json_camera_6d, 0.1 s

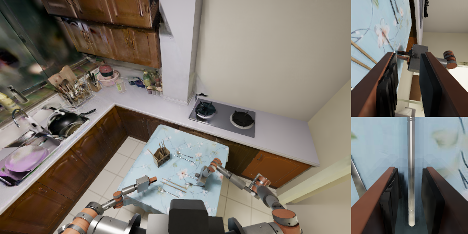R 205 547 1268, -22 61 77, 39 -66 64, 17. L -163 493 1144, 87 -18 46, 18 -75 -64, 17. Camera 1318, 0 -69 -72
{"right": {"position": [0.205, 0.547, 1.268], "rotation": [-0.894, -0.438, 0.094, 0.392, -0.664, 0.636], "gripper": 0.017}, "left": {"position": [-0.163, 0.493, 1.144], "rotation": [-0.461, -0.639, 0.616, 0.184, -0.747, -0.638], "gripper": 0.017}}

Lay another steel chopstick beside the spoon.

{"right": {"position": [0.204, 0.551, 1.272], "rotation": [-0.894, -0.437, 0.094, 0.392, -0.664, 0.637], "gripper": 0.017}, "left": {"position": [-0.163, 0.493, 1.144], "rotation": [-0.461, -0.639, 0.615, 0.184, -0.747, -0.638], "gripper": 0.016}}
